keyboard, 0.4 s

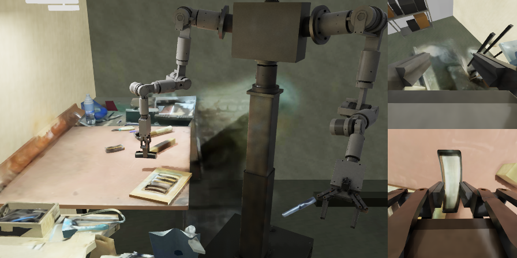R -258 757 1697, 0 100 0, 13 0 99, 29. L 442 632 890, -38 67 -63, -87 -2 50, 74. Base. Head -17 60. Camera 852, 0 34 94, 100 0 0

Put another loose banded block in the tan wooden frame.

R> d83 f4 s79 e10 x6
